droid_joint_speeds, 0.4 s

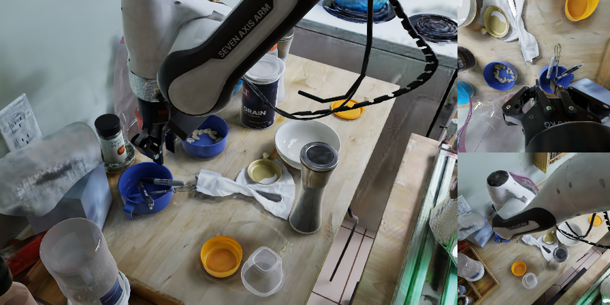R joints 36 18 -17 -122 3 143 21, 557 187 105, 6 -3 -100, 7 100 -3, 35. Camera 163 650 713, 34 -62 -71, -87 -49 1

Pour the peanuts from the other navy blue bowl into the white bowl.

[0.35, -0.27, -0.46, -0.42, -0.80, 0.30, 1.16, 0.59]
